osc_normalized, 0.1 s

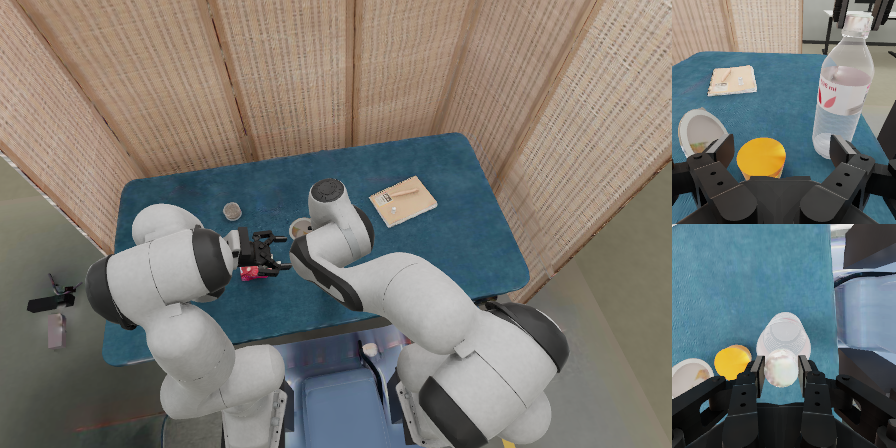R 328 4 244, 2 -1 -100, -100 0 -2, 30. L 392 140 152, 16 -91 -37, -99 -17 0, 85. Camera -147 10 1235, 50 -2 -86, -6 -100 -1

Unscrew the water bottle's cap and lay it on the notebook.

[0.077, -0.052, -0.001, 0.000, 0.000, 0.000, 0.99, 0.002, -0.027, 0.014, 0.013, 0.001, 0.016, -1.00]
